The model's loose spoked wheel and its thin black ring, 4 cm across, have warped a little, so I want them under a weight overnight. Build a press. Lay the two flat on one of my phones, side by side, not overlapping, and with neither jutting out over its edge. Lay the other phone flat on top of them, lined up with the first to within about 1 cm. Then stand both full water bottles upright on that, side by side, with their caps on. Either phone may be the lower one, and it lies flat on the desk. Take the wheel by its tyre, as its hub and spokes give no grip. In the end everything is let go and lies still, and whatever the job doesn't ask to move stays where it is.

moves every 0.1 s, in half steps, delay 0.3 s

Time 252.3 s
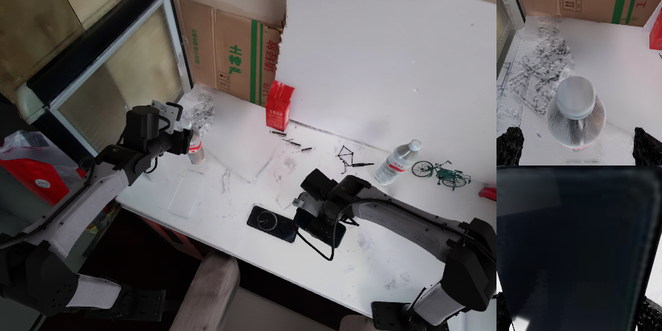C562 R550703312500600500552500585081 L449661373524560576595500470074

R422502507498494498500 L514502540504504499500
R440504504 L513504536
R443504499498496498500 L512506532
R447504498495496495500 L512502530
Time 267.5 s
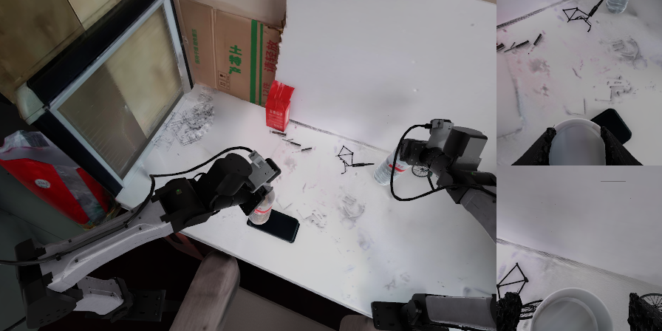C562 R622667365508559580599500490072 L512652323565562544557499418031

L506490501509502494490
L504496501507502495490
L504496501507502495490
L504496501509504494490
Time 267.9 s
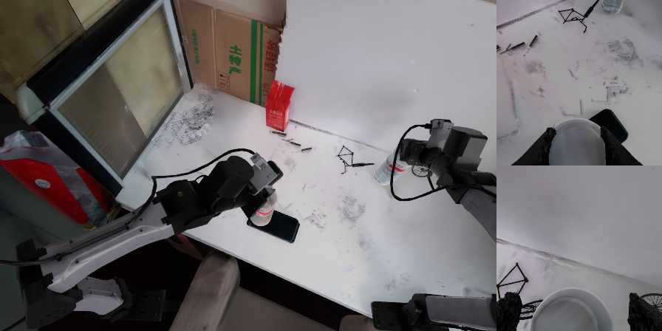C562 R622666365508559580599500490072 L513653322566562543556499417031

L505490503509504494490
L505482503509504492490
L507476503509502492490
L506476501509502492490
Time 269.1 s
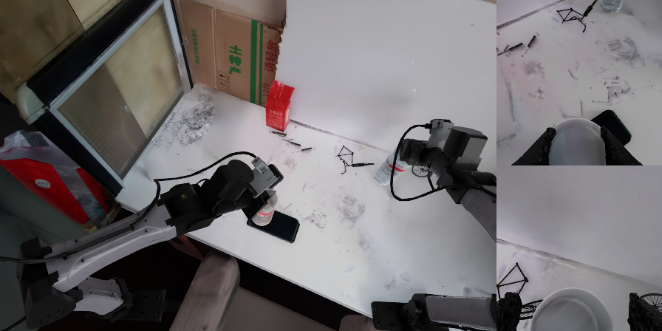C562 R622667365508559580599500490072 L513655322567560544554500416031

L496488499
L498492498
L500496498
hold
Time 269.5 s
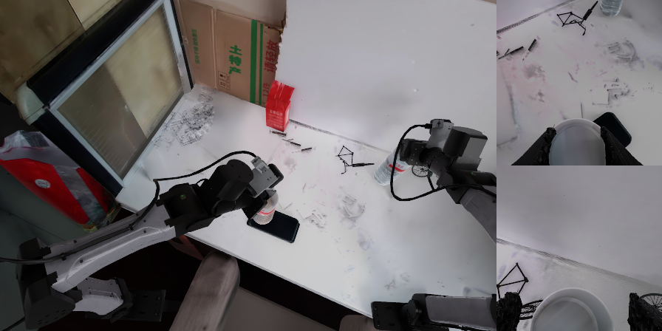C562 R622667365508559580599500490072 L513654322568559544554501416031

hold
hold
R500500498500500500460
R500500500500500500460
R500500500500500500460
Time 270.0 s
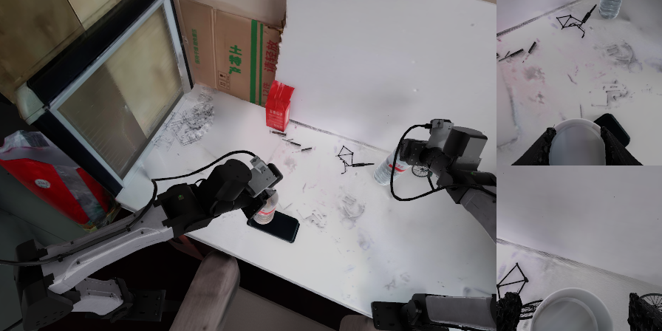C562 R622667365508559580599500490072 L513653322568558544554501416031

R500500498498500500464
R502500498498500500465
R500500498500500500466
hold
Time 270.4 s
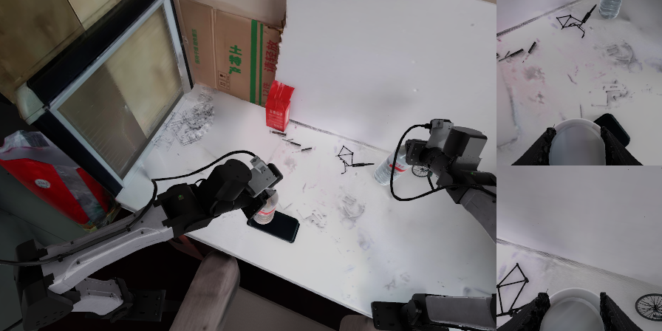C562 R622667365508559580599500490035 L513653322568558544554501416031

R500478498 L500520498
R500462498 L499532496
R500448500 L497542494
R501438504 L497528496
R502428508510500498490 L500506500
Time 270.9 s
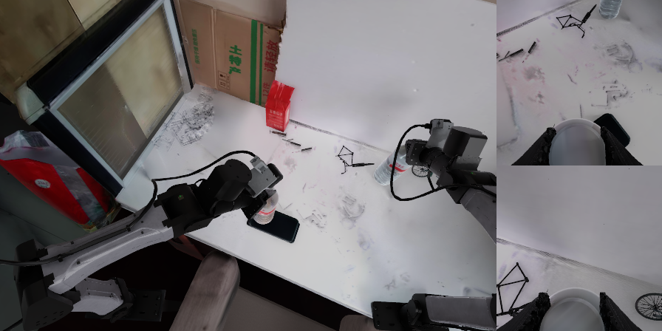C562 R622667364508561579599500490035 L513655322568558544554500416031

R503422514516500497490
R503416518520500498490
R504414522522500498490
R504414522524500497490
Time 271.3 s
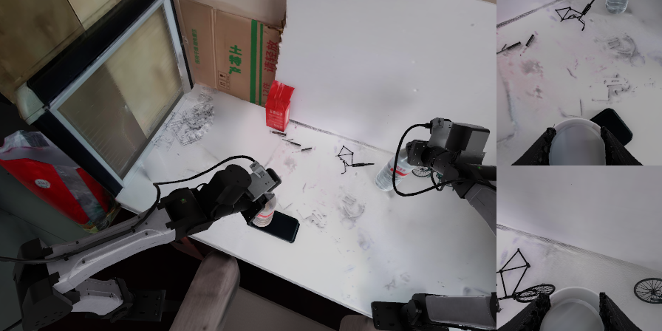C562 R622666362507567574599500490035 L513658322568559544554500416031

R504416522524500497490
R504418522524500497490
R504424520522500498490
R504428522524500497490
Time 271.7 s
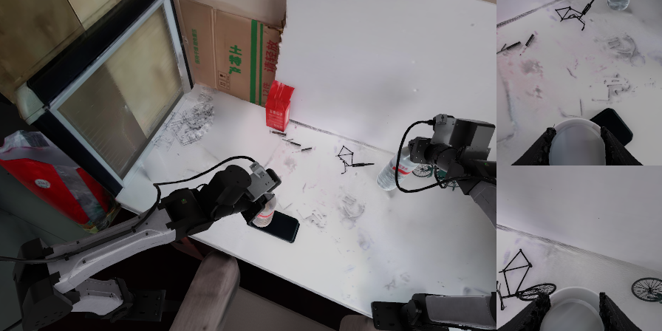C562 R622663362507567574599500490035 L513659322568559544554500416031

R504432522524500497490
R504434522524500497490
R504434522524500497490
R504434522524500497490
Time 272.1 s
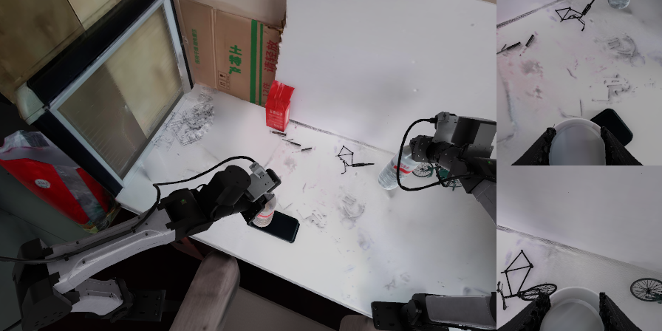C562 R622661362507568573599500490035 L513659322568559544554500416031

R504436522524500497490
R503444518522500498490
R503454514518500497490
R502464510514500497490
R501470506512500498490
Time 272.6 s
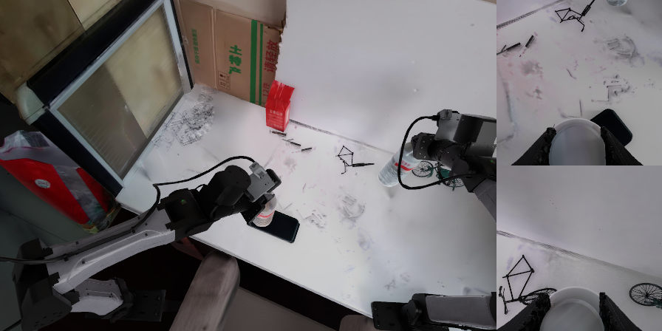C562 R622658363507565576599500490035 L513659322568558544554500416031

R500476502508500498490
R500482500
R501486496
R501490496
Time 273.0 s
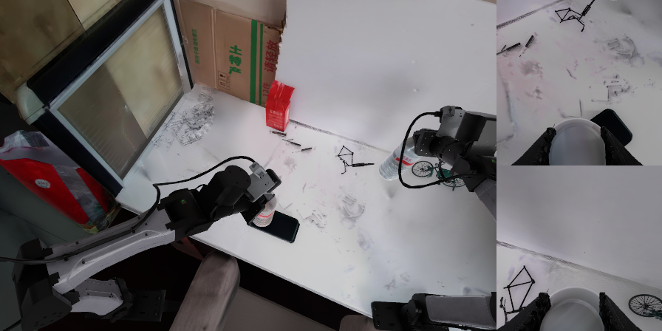C562 R622655365508561579599500490035 L513659322568558544554500416031

R500494498
hold
hold
hold
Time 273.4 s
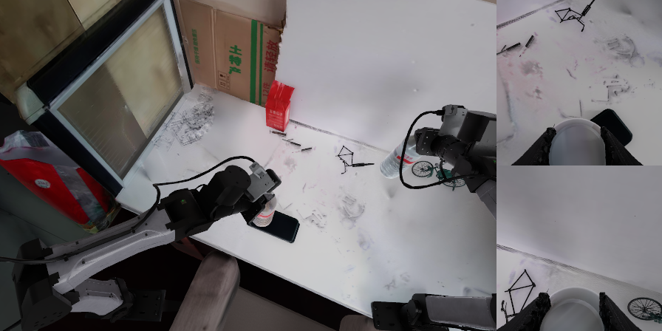C562 R622653365508560580599500490035 L513659322568558544554500416031

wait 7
L500502500
L500504500
L500504500
hold
L500502500500500500536
L500502500500500500536
L500504500498500502530
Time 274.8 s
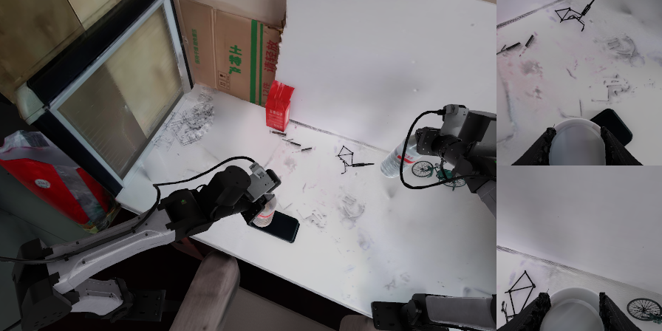C562 R622653365508560580599500490035 L513659322568558544554500416031

L493538495492498514500
L491562494488500521500
L491564494486500521500
L489564496488498521500
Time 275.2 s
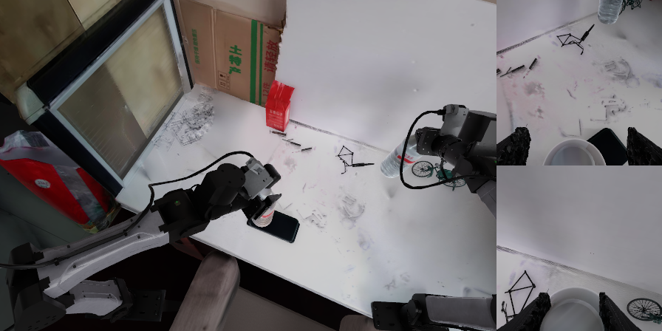C562 R622653365508560580599500490035 L514651322574549547554500416065

R490492478500496500490 L475546487487498519500
R479480455500490500490 L461518477491498514500
R467470433500484500490 L445490468494498509500
R455464413498480500490 L433468460495498507500
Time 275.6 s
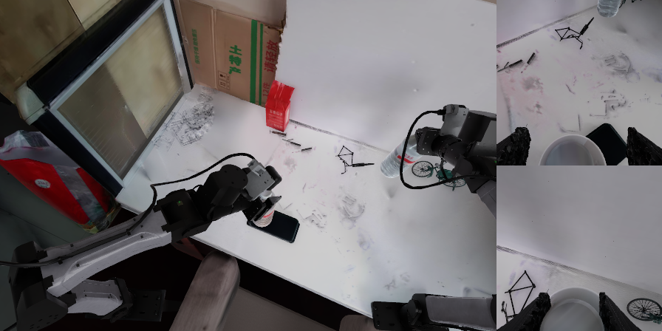C562 R622653365508560580599500490035 L514655322571554545553500415065

R445472403496476501490 L424454454
R451504426491480504490 L438470465
R446524429485478505490 L438486463496500509500
R443534427480476504490 L433500460492500514500
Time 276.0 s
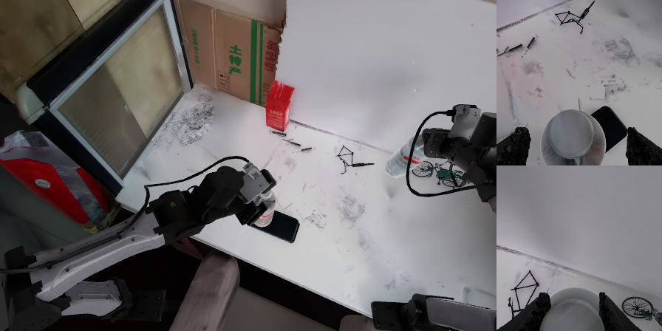C562 R620642356506554584600498494035 L508651318570557544554500416065

R437528416480472504490 L421498452491500516500
R446524429484476503490 L433494460494500511500
R444516429488476502490 L431494458494500511500
R438518431488474502490 L428500457491500514500
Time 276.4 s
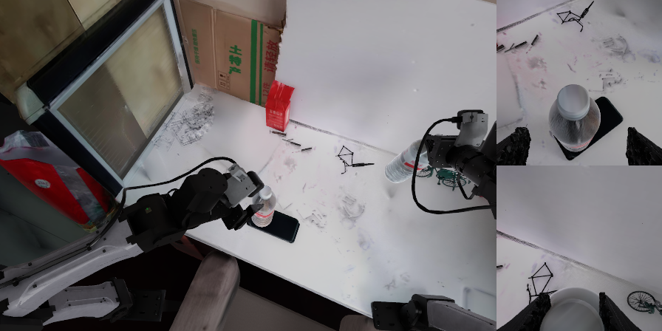C562 R613639348499556583600498502035 L500648313568559543554500416065

R428518422486472503490 L421500450489500516500
R441524436486476503490 L435498460492500512500
R439526438486476503490 L442494464494500509500
R435526439486476503490 L449492467494500509500
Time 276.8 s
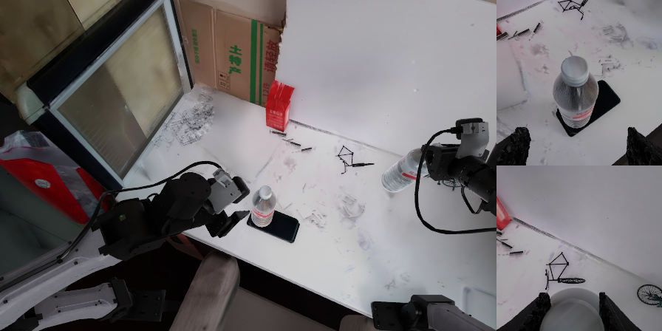C562 R606634339492555583599498512035 L492646308565563542554500416065

R424522433486472503490 L446492466494500509500
R443522446488478502490 L456486472495500505500
R445522449488482502490 L467484478
R440522453488482500490 L477486484
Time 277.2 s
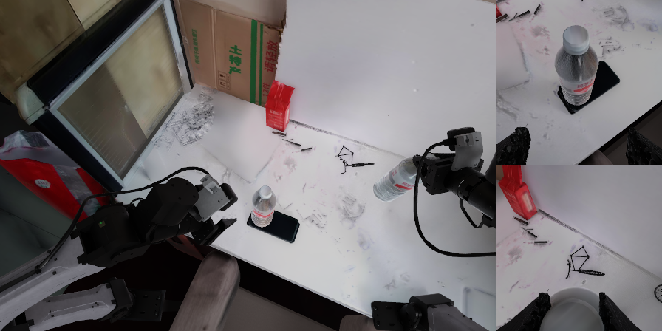C562 R595633330481556581597498525034 L486646304562568540554501416065

R423522448490478500490 L484490489
R443520456491484504490 L484488489
R448518461491488504490 L486486491
R447520468492488502490 L488486492
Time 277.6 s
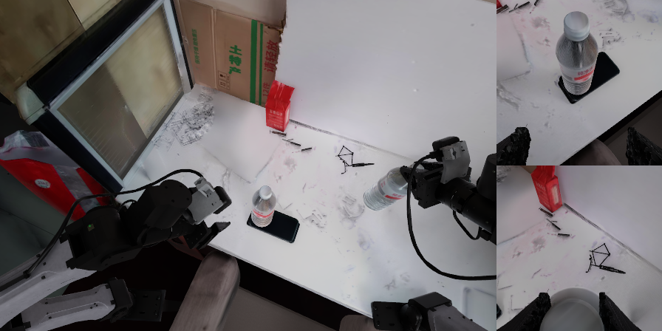C562 R584633324471557577593497537034 L483646303561569539554501416065

R428526465492484500490 L493490495
R442526473490488502490 L496496499
R444530482490490500490
R439534491492490500490
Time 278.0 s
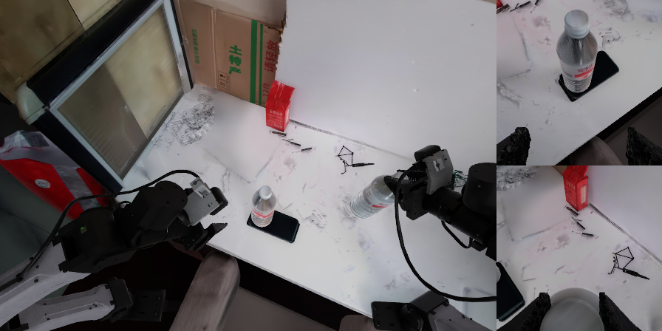C562 R574632318462556573588498548034 L482644302561568540554500416065

R424538494493488497490
R434534496492490500490
R432534505494490501490
R429536510496492501490
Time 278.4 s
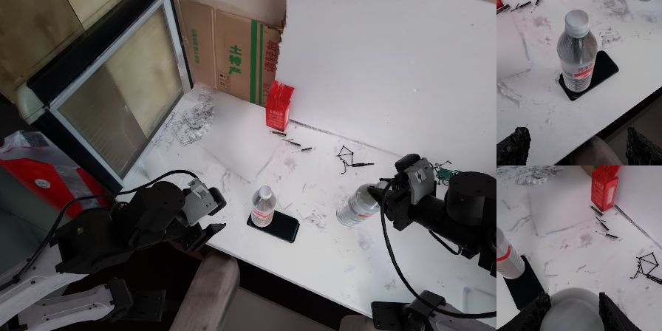C562 R564634313455558568583498556034 L481644302561569539554500416065

R414538510498488500490
R428536508496490503490
R429538512496490503490
R427540512496488503490
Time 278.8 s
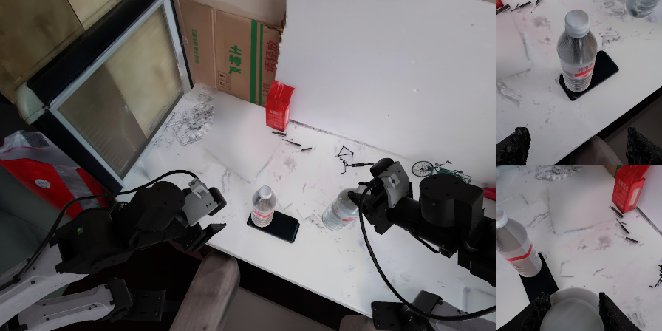C562 R553636312450559563577498563034 L481644302561569539554500416065

R409548512496484501490
R426546508496486499490
R426544508496486501490
R432538507496486503490
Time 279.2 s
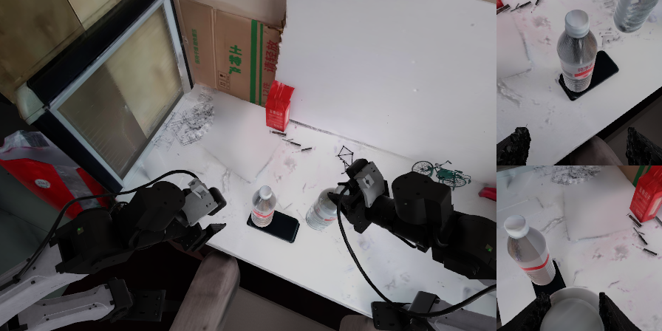C562 R543639314446559560573498568034 L481644302561569539554500416065

R432534507498486502490
R438540506498484502490
R449540502498484502490
R459536500498486502490
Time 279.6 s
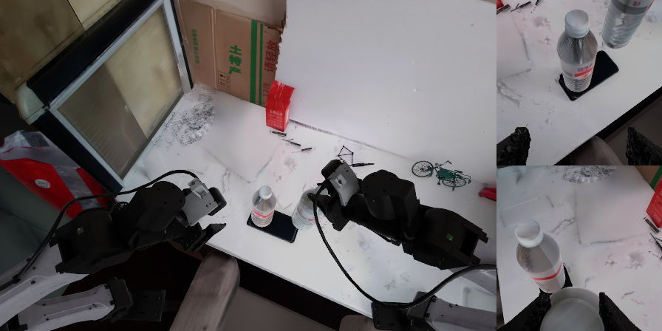C562 R534645316444560557570499571034 L481644302561569539554500416065

R467542498498486500490
R475554495496488499490
R480562492495488497490
R486566491493490495490
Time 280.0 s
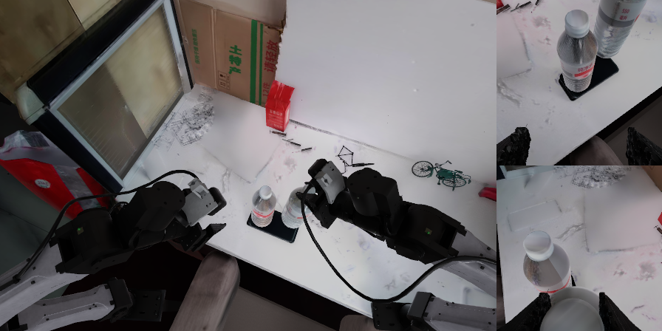C562 R529645317439557555567499574034 L481644302561569539554500416065

R486562492495490495490
R486556492495490497490
R487550494495490497490
R489546494495492497490
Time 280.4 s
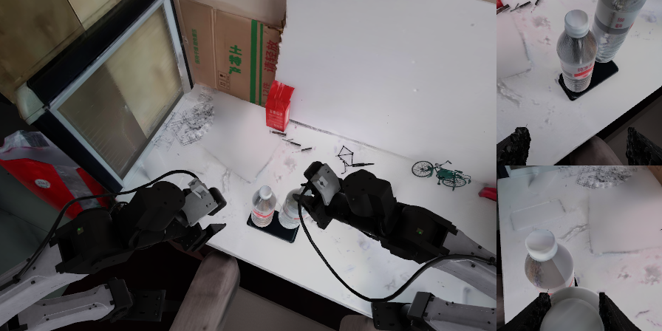C562 R528649316439558554565499576034 L481644302561569539554500416065

R491542494495494497490
R491542494493494497490
R493544495493494497490
R493542495493494495490
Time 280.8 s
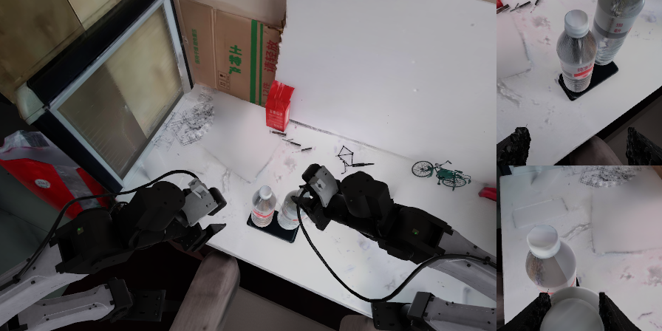C562 R527650316437557553564499577034 L481644302561569539554500416065

R493538493493494495490
R495524495495496497490
R499510496
hold
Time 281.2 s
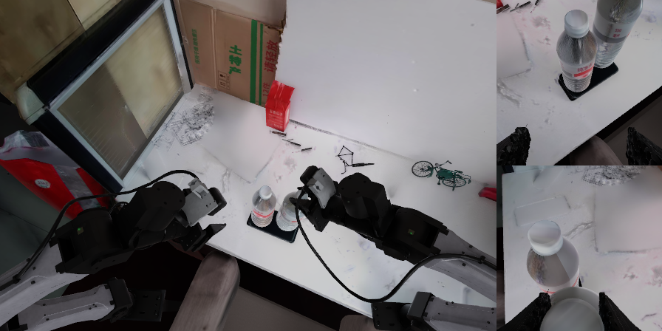C562 R526654316437559551562500578034 L481644302561569539554500416065

R500494500
R500494502
hold
hold
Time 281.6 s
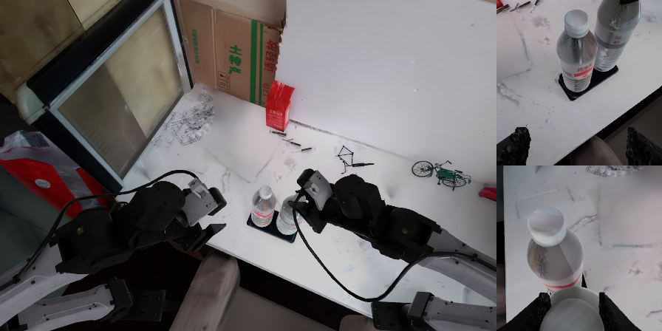C562 R526656315437560549562500579034 L481644302561569539554500416065

hold
R500506498
R500512498
R500518498
R502522500
R502520500
R500516500
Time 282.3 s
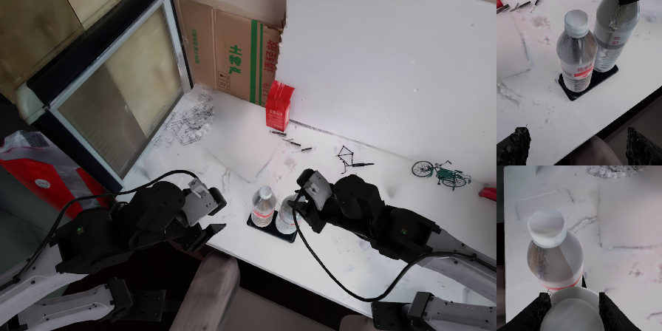C562 R526657315437560549562500579034 L481644302561569539554500416065

R500512500
R498504500
hold
hold
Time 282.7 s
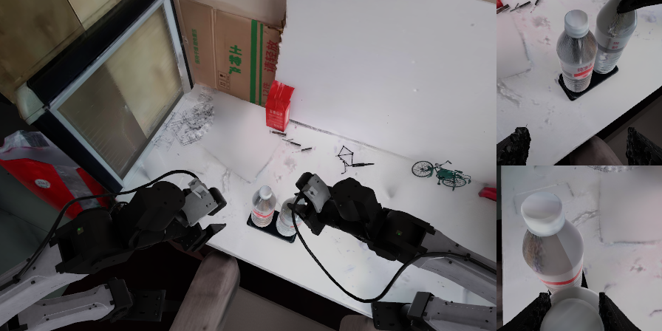C562 R526661315437561549562500579034 L481644302561569539554500416065

hold
hold
hold
hold
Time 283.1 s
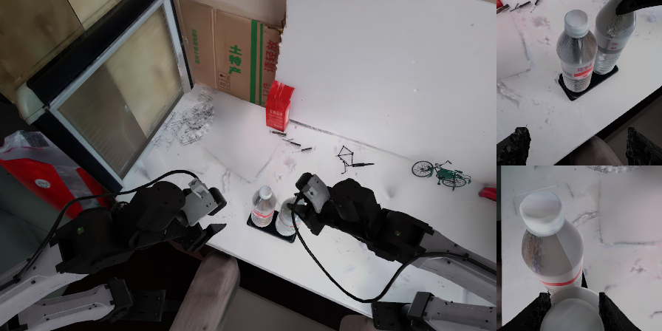C562 R526661316437560549562500579034 L481644302561569539554500416065

hold
hold
hold
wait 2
R502500500
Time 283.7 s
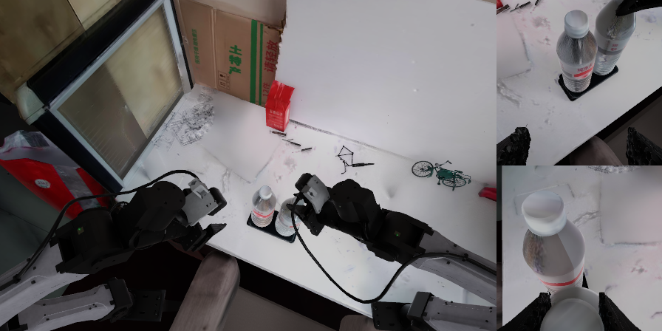C562 R526661315437560549561500579034 L481644302561569539554500416065

R502502500
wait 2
R502502498500500500533
R502502498500500500533
R504504497500500498528
R511528492492502489500
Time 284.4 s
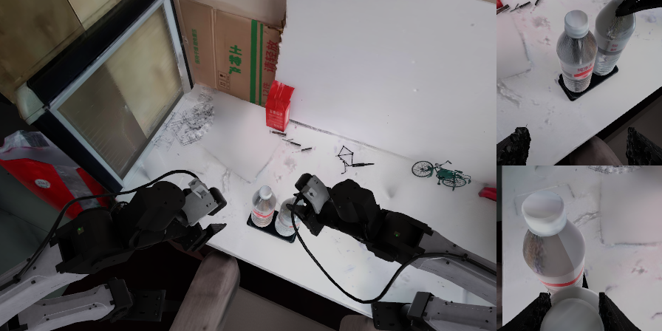C562 R526661315436559549561500579037 L481644302561569539554500416065

R514544489487502484500
R515546491487502484500
R515544493489502484500
R529526480489502486500
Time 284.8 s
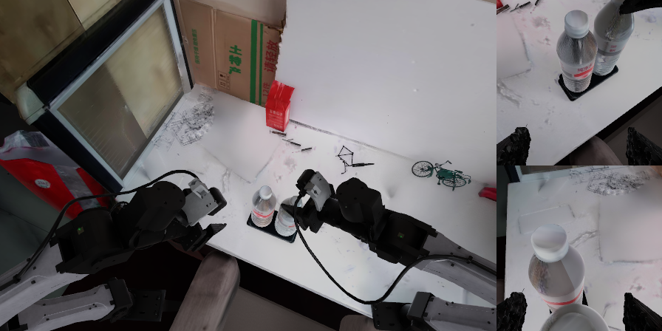C562 R524655316432552552561500579066 L481644302561569539554500416065

R541508472491502487500
R564476453494500491500
R580444440
R582440437
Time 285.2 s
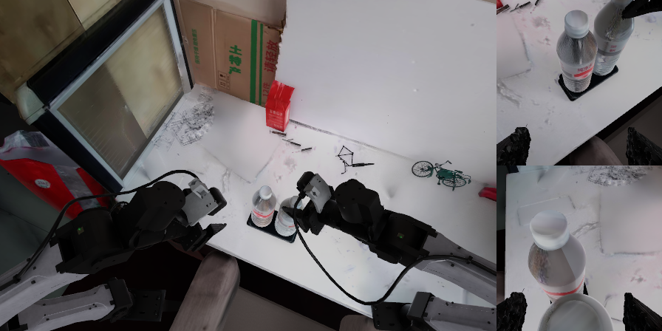C562 R526659315435558550561500579066 L481644302561569539554500416065

R573452443
R546480465495500493500
R525496483495500493500
R513500491497500494500
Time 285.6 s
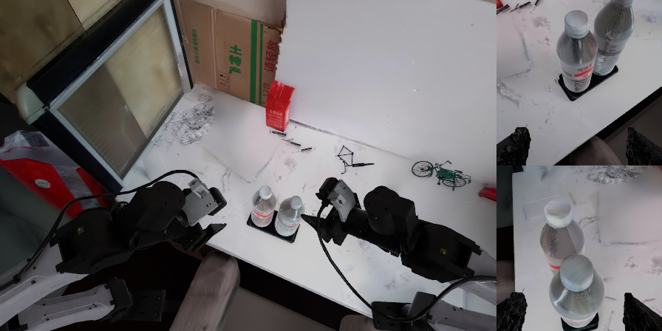C562 R537648306434556551561500579066 L481644302561569539554500416065

R507496497
R506492497
R504490499
R504488499
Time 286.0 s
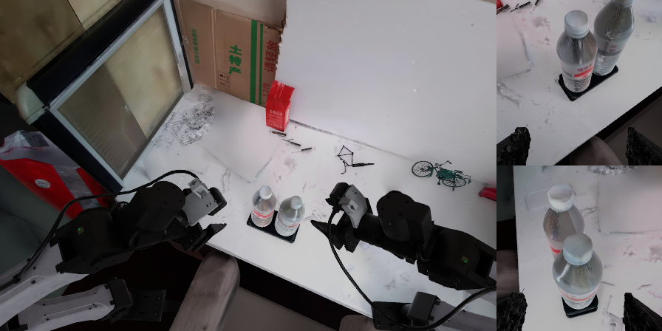C562 R540649304436559549561500579066 L481644302561569539554500416065

R502488500
R502492500
R502496500
hold
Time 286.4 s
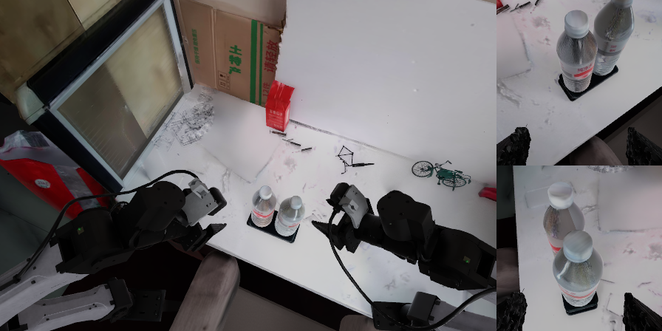C562 R540648304436560549561500579066 L481644302561569539554500416065

hold
hold
hold
hold
hold
